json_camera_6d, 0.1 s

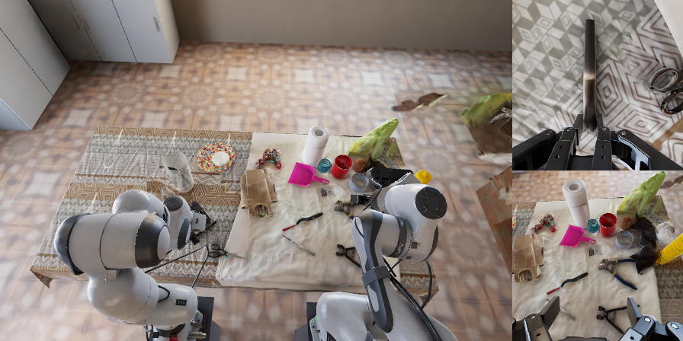R 376 101 944, 1 9 100, 100 7 -2, 88. L -286 301 1248, 0 55 84, 64 64 -42, 23. Camera 1229, 1 -54 -84
{"right": {"position": [0.376, 0.101, 0.944], "rotation": [0.076, -0.993, 0.086, 0.997, 0.075, -0.018], "gripper": 0.088}, "left": {"position": [-0.286, 0.301, 1.248], "rotation": [0.769, -0.535, 0.351, 0.639, 0.644, -0.420], "gripper": 0.023}}

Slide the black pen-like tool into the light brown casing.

{"right": {"position": [0.376, 0.101, 0.944], "rotation": [0.076, -0.993, 0.086, 0.997, 0.075, -0.018], "gripper": 0.088}, "left": {"position": [-0.285, 0.300, 1.246], "rotation": [0.767, -0.536, 0.352, 0.641, 0.643, -0.418], "gripper": 0.000}}
